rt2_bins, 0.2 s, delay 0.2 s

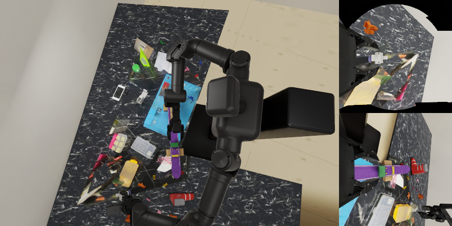R 218 164 105, -17 67 -72, 97 23 -2, 66. L 477 607 95, 47 17 -87, 33 -94 0, 63. Camera 245 211 1259, 4 -19 -98, -98 -21 0

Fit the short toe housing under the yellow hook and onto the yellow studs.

0 128 132 128 129 127 131 99 128 128 128 128 128 128 108
